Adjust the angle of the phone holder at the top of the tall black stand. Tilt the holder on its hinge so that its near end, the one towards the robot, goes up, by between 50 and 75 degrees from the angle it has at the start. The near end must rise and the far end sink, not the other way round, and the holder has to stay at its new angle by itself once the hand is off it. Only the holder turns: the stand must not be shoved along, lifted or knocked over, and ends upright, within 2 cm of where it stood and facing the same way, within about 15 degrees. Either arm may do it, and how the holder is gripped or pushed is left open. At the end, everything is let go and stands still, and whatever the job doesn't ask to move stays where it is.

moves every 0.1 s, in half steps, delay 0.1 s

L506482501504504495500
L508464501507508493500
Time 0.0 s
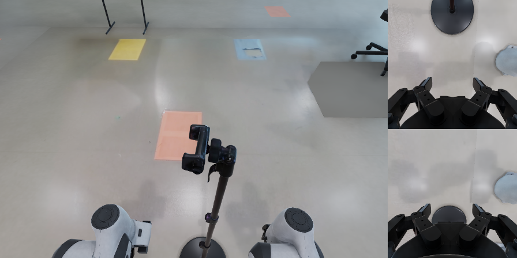C547 R571723297501600498500498400085e570636180 L447718299502600502499502400085e444637179

L518428501515516484500
L528400497520522476500
L539362492527532466500
L547334486532538459500
L550318484537542456500
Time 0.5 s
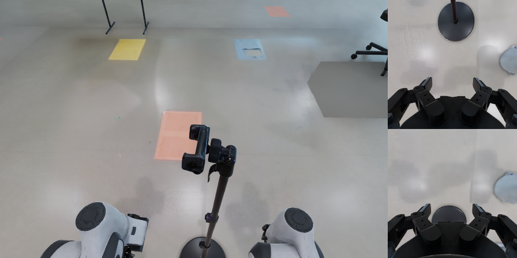C547 R571723297501600498500498400085e570636180 L450701302515598513487515402085e440640174

L551312482537544453500
L553314484537544453500
L552318487536546454500
L552320490535546457500
L553320491535546457500
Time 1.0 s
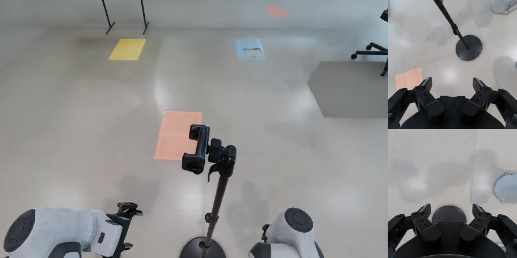C547 R571723297501600498500498400085e570636180 L458666302546584530471545416085e428645168

L553318491535548457500
L550318491535548457500
L547318490534548458500
L547318493534548458500
L546318496534548458500
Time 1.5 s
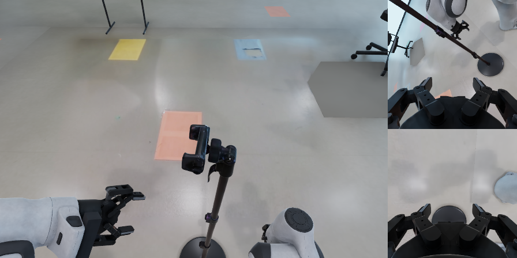C547 R571723297501600498500498400085e570636180 L467631301574560532468572439085e416646174

L546318501535548460500
L546318506535548460500
L547316507536546461500
L547316507536546461500
L547314507537546463500
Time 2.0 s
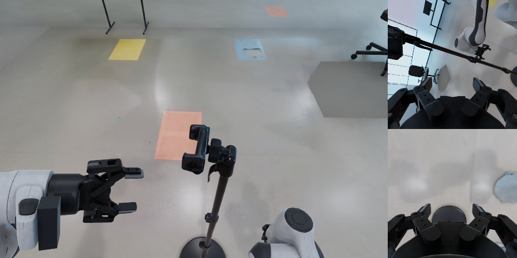C547 R571723297501600498500498400085e570636180 L475597300593530520477591467085e407643188

L542332507534540465500
L537350507530536470500
L528384504525530477500
L521408502521524482500
L513442501515516489500
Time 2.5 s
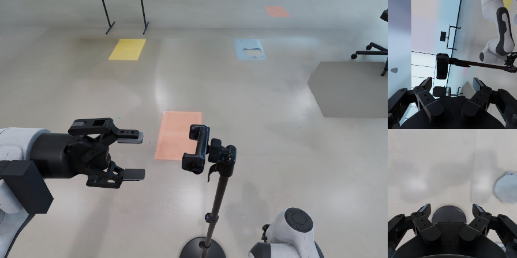C547 R571723297501600498500498400085e570636180 L481571302600509504491599487085e405640204

L506468501508510494500
L502486499503506498500
L500494497502506499500
L500496497502506499500
L500496497502506499500
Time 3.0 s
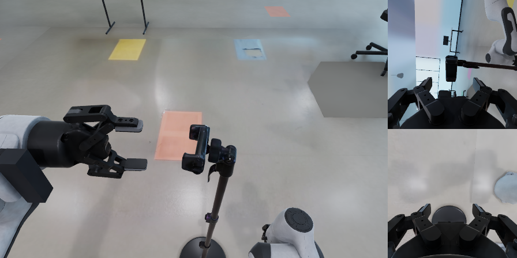C547 R571723297501600498500498400085e570636180 L482567302600507502493599490085e406638209

L502496499
L502496499
L503496498
L504496499
L503498500
L503498500
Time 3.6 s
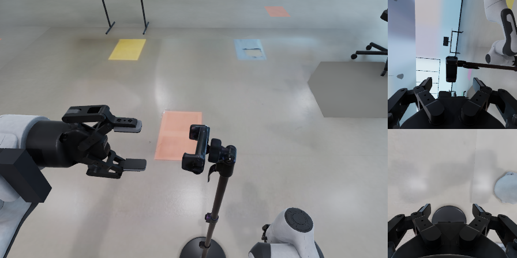C547 R571723297501600498500498400085e570636180 L482567302600507501493599490085e406638209

hold
hold
L517498500502508499500
L532498504502512499500
L561500505502518499500
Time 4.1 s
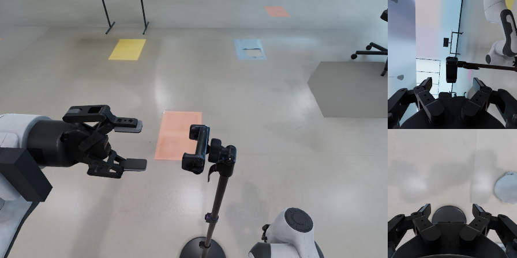C547 R571723297501600498500498400085e570636180 L483567301600507498493599491085e407638211

L583500509503522500500
L589500507503520500500
L585500505501516502500
L569500499501508502500
L554500496
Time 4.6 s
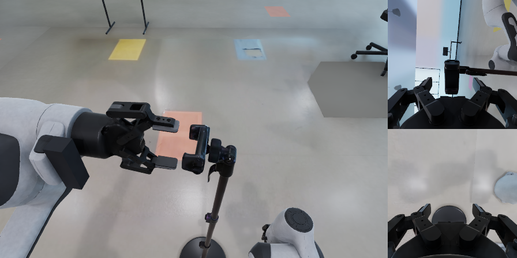C547 R571723297501600498500498400085e570636180 L499568302599507486492599493085e411636217

L535498497
L526496496
L516494498
L510494500
L507496502
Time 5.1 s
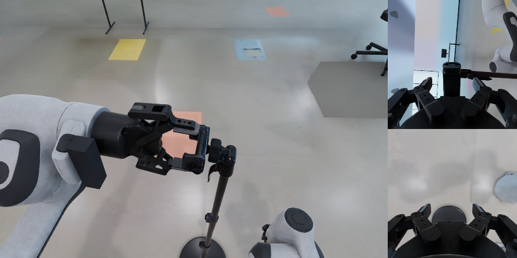C547 R571723297501600498500498400085e570636180 L503568301598509485490599494085e413635219

L505496504
L505496504
L506498501
L506500501
L504500502
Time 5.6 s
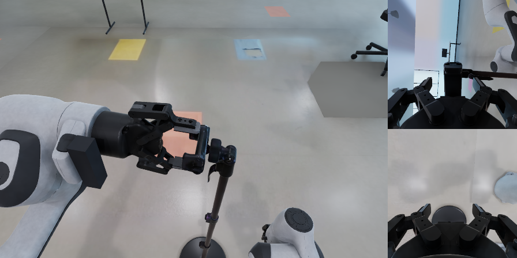C547 R571723297501600498500498400085e570636180 L503568301599508485491599494085e413634219

L504502502
L504502502
L504502502
L504502502
L504502502
L503502500
L502504499
L499504498
L497504500
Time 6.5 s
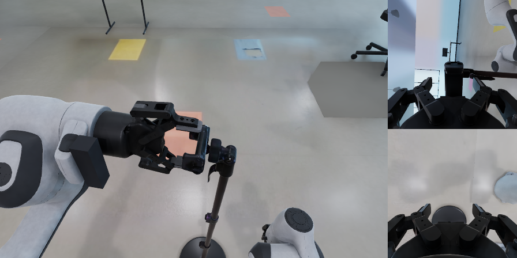C547 R571723297501600498500498400085e570636180 L504567301599507486492599494085e413634218

L496504498
L496504498
L496504498499500498460
L498502497499500498460
L498502497499500498460
L498502497500500500460
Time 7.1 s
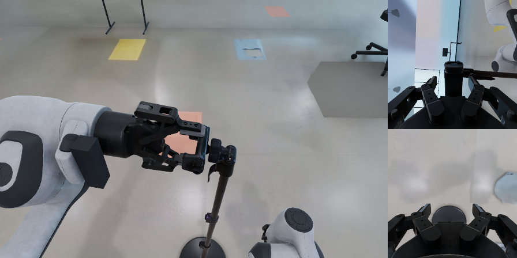C547 R571723297501600498500498400085e570636180 L504567302599507486492599493050e413634218

L496504498500500500460
L496502498500500500460
L495500496500500500463
L496498495500500500463
L496500495500500500463
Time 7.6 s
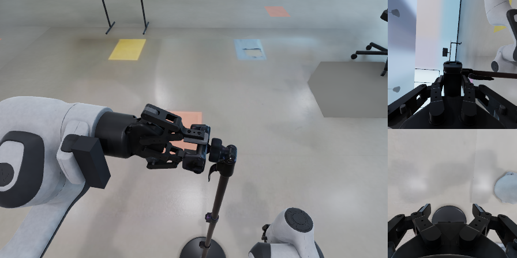C547 R571723297501600498500498400085e570636180 L504568302599507486492599493037e414634218

L496500495
L496500495
L496500495
L496500495
L495500496488500501490
L495500496475498503490
L495500496450496506490
L498500497433496509490
L496500498421496510490
L497500500417496511490
L496500498414496511490
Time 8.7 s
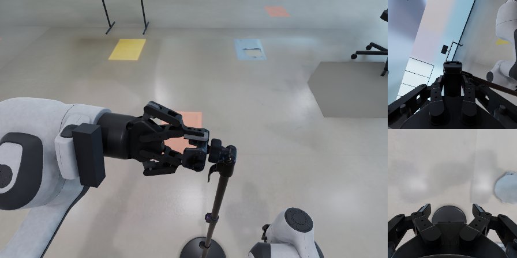C547 R571723297501600498500498400085e570636180 L504568301599507487488589456037e414634217

L498500497412496512490
L498500497412496512490
L498500497413496514490
L498500497427496511490
L498500497438498510490
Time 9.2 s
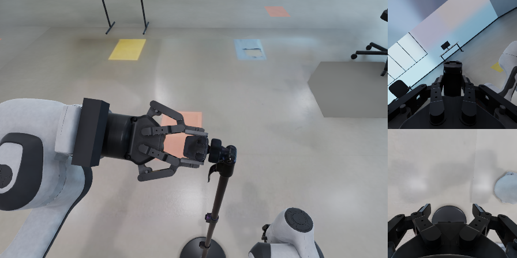C547 R571723297501600498500498400085e570636180 L504568302599506487486554417037e416633216

L498500497460500507490
L498500497476502505490
L498500497487502502490
L498500497490502503490
L498500497492502503490
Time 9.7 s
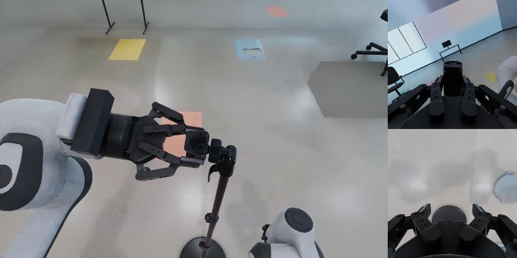C547 R571723297501600498500498400085e570636180 L504568301599506487486541410037e417633215

L498500497494502502490
L498500497494502502490
L498500497494502502490
L498500497494502502490
L498500497494502502490
L498500497494502502490
L498500497
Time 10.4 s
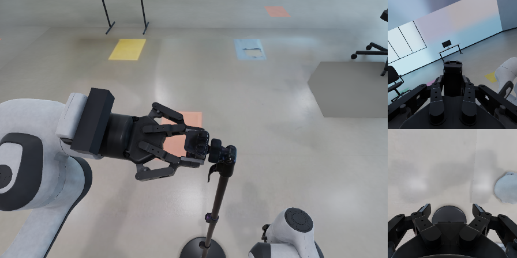C547 R571723297501600498500498400085e570636180 L504568301599506487486539409037e417633215

L498500497
L498500497500502503540
L498500497501502502540
L496500498501502502540
L496500501501500502538
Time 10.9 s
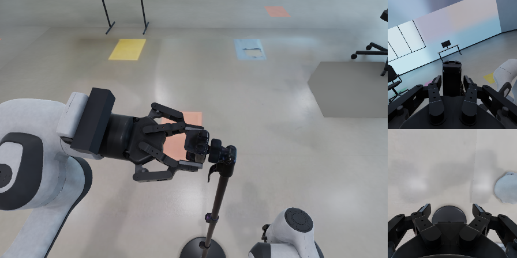C547 R571723297501600498500498400085e570636180 L504568301599507486484538409060e417633215

L494498505501500502525
L492498506501500502512
L476496508
L464496511
L436492517
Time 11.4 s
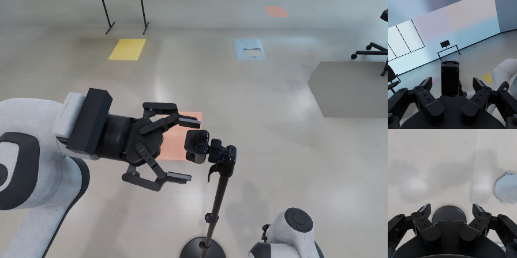C547 R571723297501600498500498400085e570636180 L502568300599507485483537409085e417633215

L415490520
L404490521
L402488522
L423488519
L443490517
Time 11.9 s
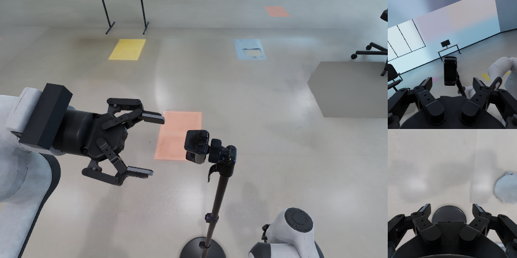C547 R571723297501600498500498400085e570636180 L484567303599507486484538409085e415634216

L472492513
L494494512
L505496511
L510498510
L507498510
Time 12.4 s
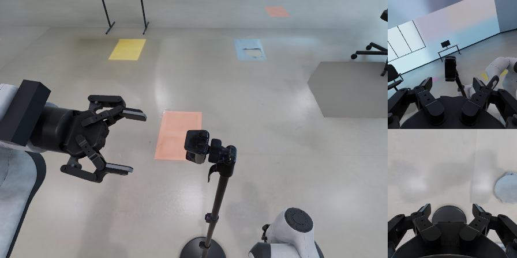C547 R571723297501600498500498400085e570636180 L480566303599507485484538409085e413634218

L505498511
L503498510
L503498510
L503498510
L503498510
L504500509
L503500508
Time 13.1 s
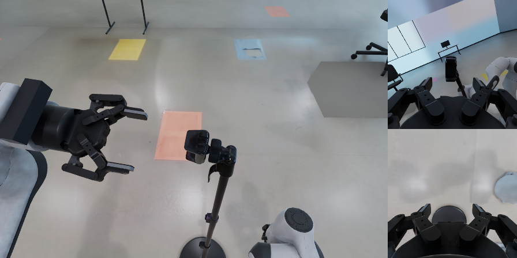C547 R571723297501600498500498400085e570636180 L480566304599507485484538409085e414634219

L502502506
L501502504
hold
hold
hold
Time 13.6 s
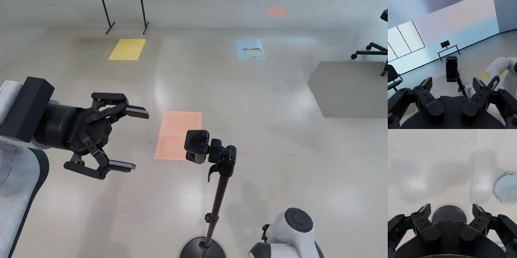C547 R571723297501600498500498400085e570636180 L480566304599507485483538409085e414634220

hold
hold
hold
hold
hold
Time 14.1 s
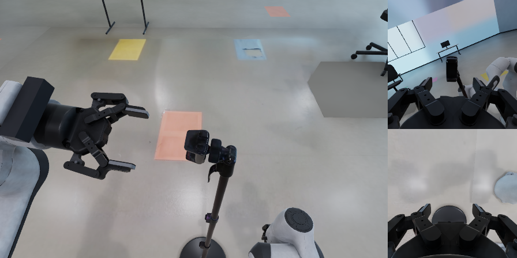C547 R571723297501600498500498400085e570636180 L480566304599507485484538409085e414634220

hold
hold
hold
hold
hold
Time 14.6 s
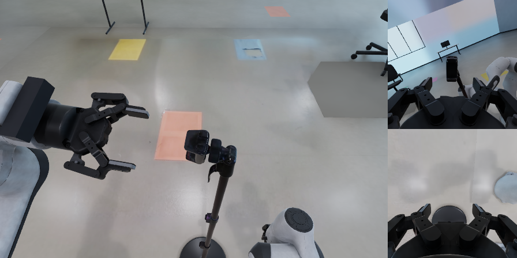C547 R571723297501600498500498400085e570636180 L480566304599507485484538409085e414634220

done
